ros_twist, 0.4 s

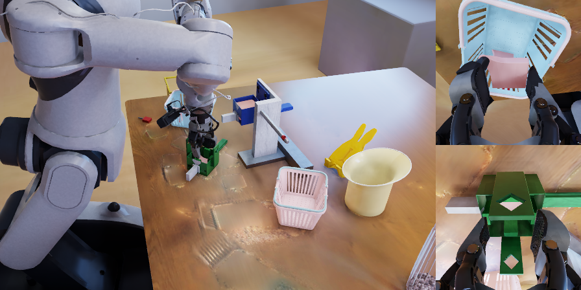R 271 36 61, 1 1 -100, 51 86 1, 51. L 251 284 126, -1 2 -100, -1 -100 -2, 40. Camera 282 -989 822, 3 81 -59, 100 -3 0

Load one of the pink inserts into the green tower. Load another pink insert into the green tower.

right_twist: {linear: {x: 0.000, y: -0.003, z: 0.079}, angular: {x: 0.00, y: 0.00, z: -0.01}}
right_gripper: {position: 0.052}
left_twist: {linear: {x: 0.000, y: 0.000, z: 0.000}, angular: {x: 0.00, y: 0.00, z: 0.00}}
left_gripper: {position: 0.026}
